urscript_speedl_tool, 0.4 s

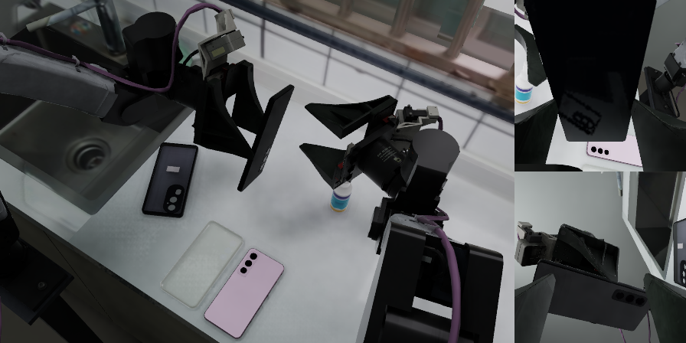R 86 562 474, -61 1 80, -1 100 -3, 87. L 1 557 449, 88 1 -48, -44 -41 -80, 70. Camera 769, 0 82 57, 100 0 0

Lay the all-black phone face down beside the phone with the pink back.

speedl(in_tool([0.031, -0.052, 0.012, 0.00, -0.24, 0.00]), a=5) # right
rq_move(0) # right
speedl(in_tool([-0.001, 0.002, 0.000, -0.01, -0.02, 1.99]), a=5) # left
rq_move(168) # left
